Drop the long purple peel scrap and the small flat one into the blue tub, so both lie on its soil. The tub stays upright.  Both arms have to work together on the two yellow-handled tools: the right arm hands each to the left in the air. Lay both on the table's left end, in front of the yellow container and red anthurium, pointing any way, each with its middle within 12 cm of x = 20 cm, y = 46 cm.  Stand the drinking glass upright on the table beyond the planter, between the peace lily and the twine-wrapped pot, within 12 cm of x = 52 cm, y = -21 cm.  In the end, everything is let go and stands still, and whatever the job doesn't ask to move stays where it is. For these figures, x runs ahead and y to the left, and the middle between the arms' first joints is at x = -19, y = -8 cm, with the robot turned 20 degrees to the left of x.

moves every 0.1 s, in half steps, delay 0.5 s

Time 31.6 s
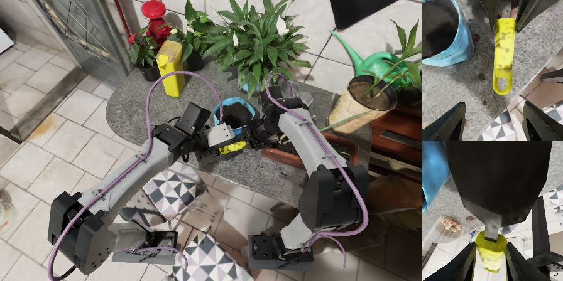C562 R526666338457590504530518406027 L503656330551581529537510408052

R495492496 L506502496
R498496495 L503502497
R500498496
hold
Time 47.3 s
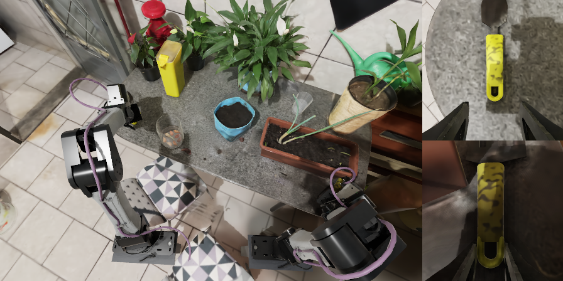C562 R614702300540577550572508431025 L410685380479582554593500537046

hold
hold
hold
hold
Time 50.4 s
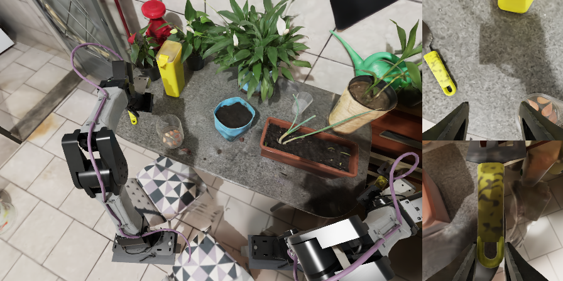C562 R631668294543578546569505428025 L434667380511588546598497483046

R470420520505484498490 L528468468506530491505
R461422521504484500490 L527470464506532491505
R459406527507480499490 L529468460506536490500
R465420523506484496490 L522474461506530491500
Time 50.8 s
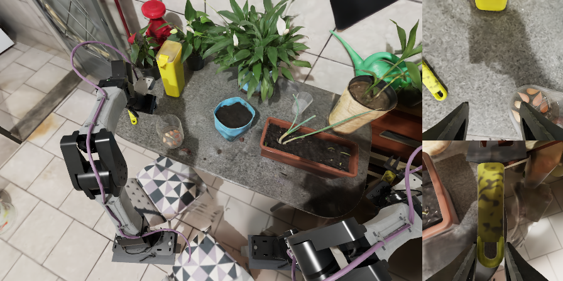C562 R631658296541578548571506430025 L438665378520587545595494469046

R461420523506482496490 L522478457504530489500
R452424524504480500490 L526482452504534489500
R448412529505476498490 L529480449504536489500
R441408535506472496490 L536474443505542487500
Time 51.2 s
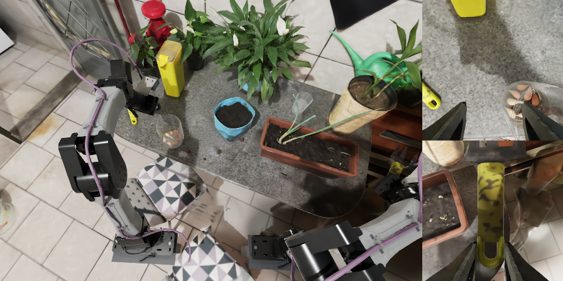C562 R629648299539576551574506433025 L442662377529585544589493456051

R434416536503470497490 L540470438507546483500
R437440529502474501490 L536472441506540485500
R432450529499470502490 L541470435507542483500
R425460530497466503490 L550468429507548481500
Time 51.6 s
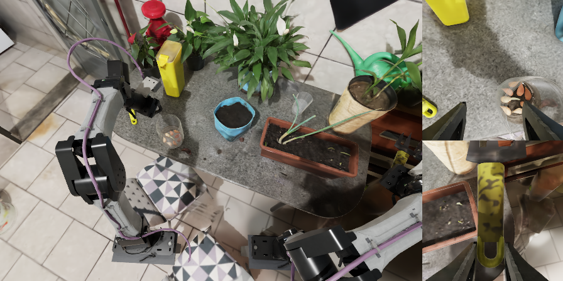C562 R626636302538574556579506439025 L445661374537583542582492444051

R413464539494460504490 L561464423508554480500
R408470541492456503490 L569464418508556480500
R405484539490454504490 L578464417508556480500
R403492537489454506490 L587464416508556480500
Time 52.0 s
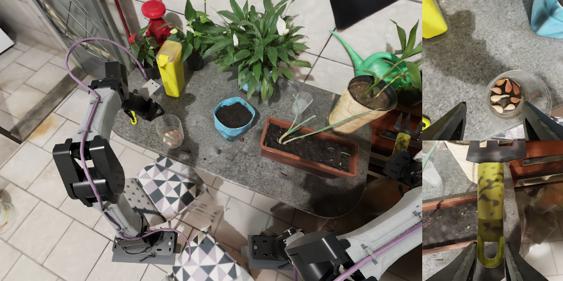C562 R619625308533572561586504448025 L449658369548580537570491429051

R404498535489452506490 L594470417508556480500
R405500533489452506490 L595476419508554480500
R404502530490450504490 L591484422506550479500
R405504529490450504490 L590486426506548479500
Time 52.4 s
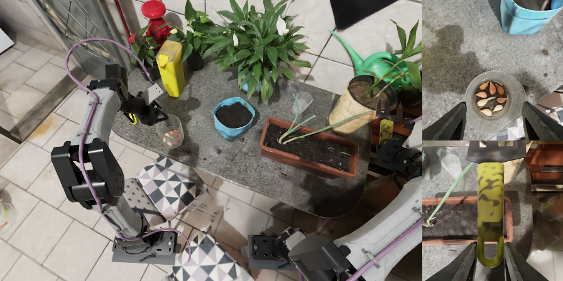C562 R608621315521574564594503466025 L456655362560575528551491414051

R403506526491448505490 L586488431506546479500
R406508525491448505490 L582490436506544481500
R404510524491448505490 L572494443505538483500
R405512522493446506490 L564502448502534484500
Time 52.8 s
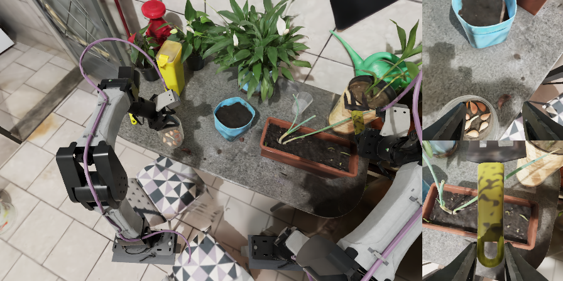C562 R594622322504578562599503489025 L470653354569571514526494404051

R406514520495446507490 L546506456498524484500
R407516517494446509490 L532506463496518488500
R405516516494446509490 L517506473494510489500
R405518516496446509490 L510504476491506490500
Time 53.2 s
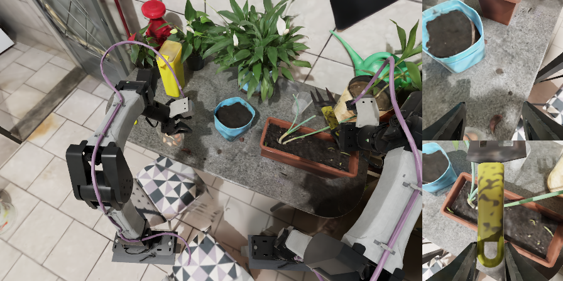C562 R581625328488582557599504514025 L483653348574567503504500400051

R406518514497448507490 L507504477490504492500
R408518510499448508490 L505504476488504491500
R406522508499448508490 L505504476488504491500
R408526509500450511490 L505504476488504491500
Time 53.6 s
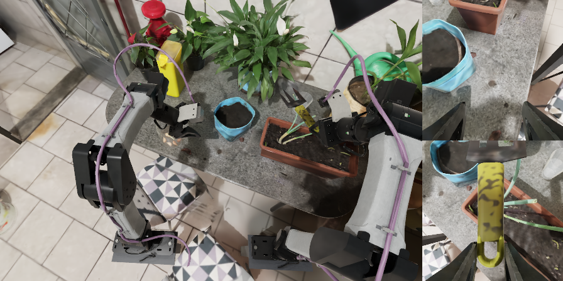C562 R568629332473584548592507539025 L489653345576565498494503400051

R409530507500450511490 L504504480490502494500
R410534505500450511490 L502504484491502496500
R410538503500450511490 L502500490494500498500
R411538501502452512490 L500500496
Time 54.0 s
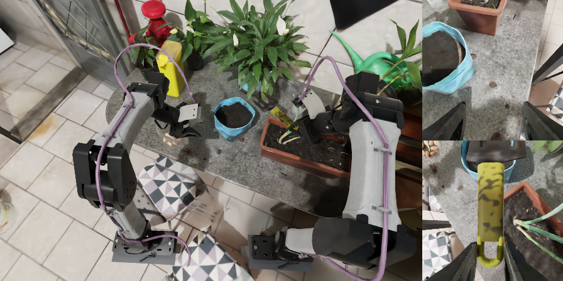C562 R555634336461584538579510560025 L489653345577564497493504400051

R412540499502452512490
R411540497502452512490
R411540497503452514490
R412542493501452513490
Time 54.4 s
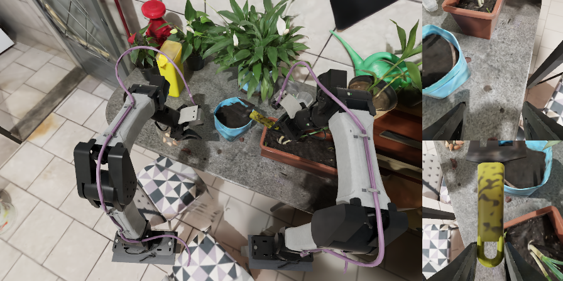C562 R542640338452584527563511577025 L490654343578562494492500400051

R437526490502466512490
R442522488502470512490
R443516481499470513490
R437520479497468512490
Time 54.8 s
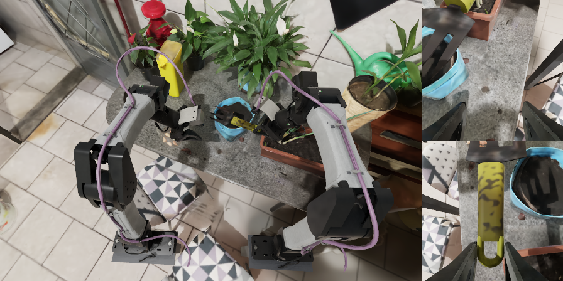C562 R530648340446582517544510589025 L490654342579561493492499400051

R444516473493472512490 L500500504
R456510476493478512490
R467506480496482511490
R467508480496482511490
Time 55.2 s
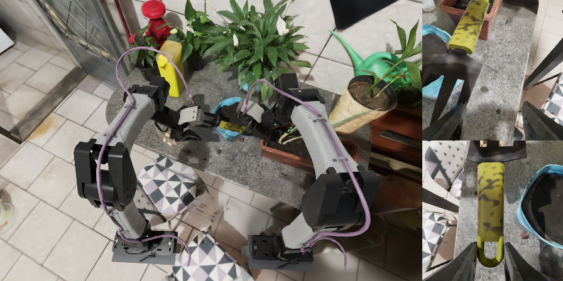C562 R523653342444581514532506595025 L490654342579561492492498400051

R467510480494482509490
R468510478494484509490
R474508479493486508490
R476506480493488508490
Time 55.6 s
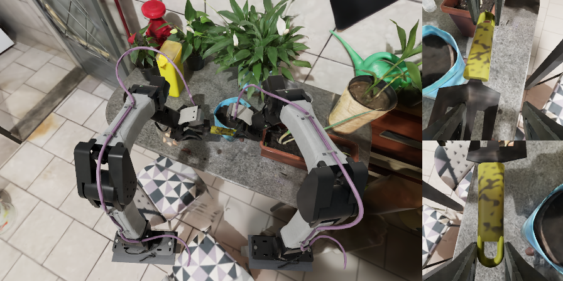C562 R517656341441580507521507598025 L490654343579561493492500400051

R474506479492488510490
R474506479492488510490
R478502478490490509490
R484500476491492507490
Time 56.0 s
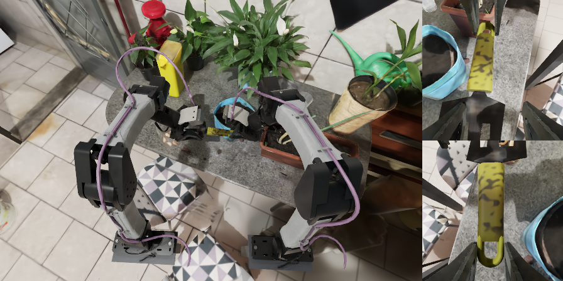C562 R514658341440580505515505599025 L490654342579561493492500400051

R487498478491492507490
R487496478491492507490
R487496478491494507490
R490496481491494507490
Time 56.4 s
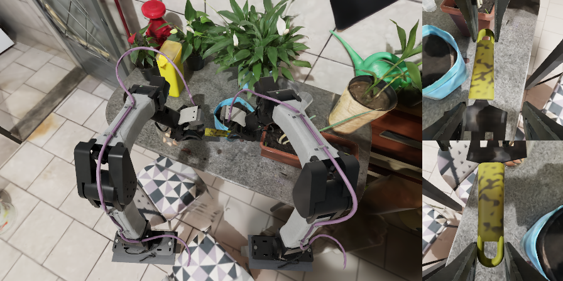C562 R512659342440580504513505599025 L490654342579561493492500400051

R493496484492496503490
R498498488495498502490
R500496496
R500496500
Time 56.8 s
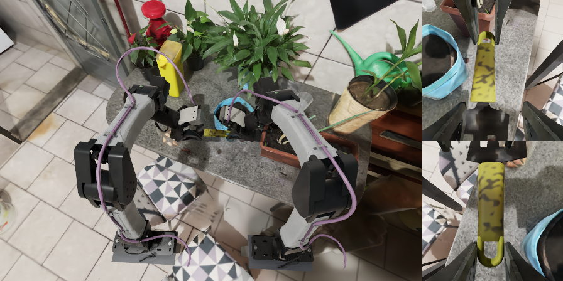C562 R511659341438579502511505599025 L490654342579561493492500400051

R499496502
R501496503
R501496503
R501496503
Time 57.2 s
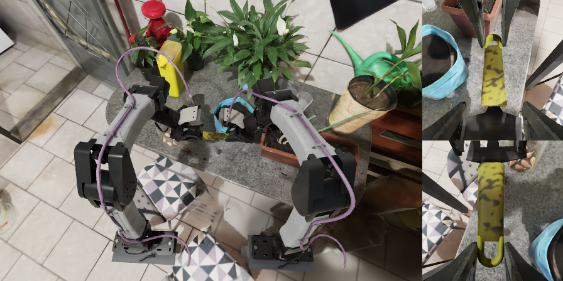C562 R511659339437578498509509599025 L490654342579561493492500400051

R501496503
R501496503
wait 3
L504500500
L507504499
L515508500
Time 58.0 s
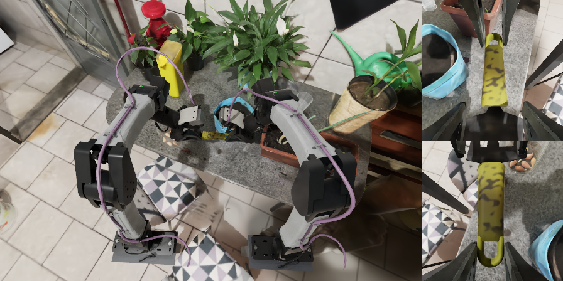C562 R510659339437577498509509599025 L490654342579562494492500400051

L523514501
L520510504
L519508506
L517506507
L519508506503500497500
L519508506
L517508507
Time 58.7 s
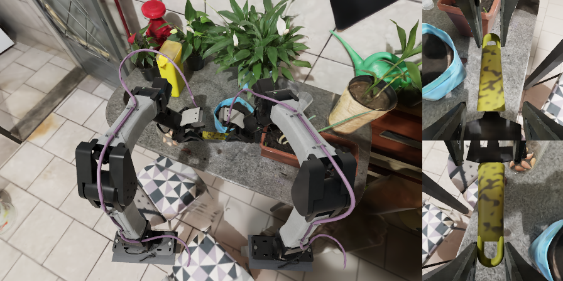C562 R510659339437577498509509599025 L492656341578562492492498400051

L519506507
L517504507
L515502506
L510502506
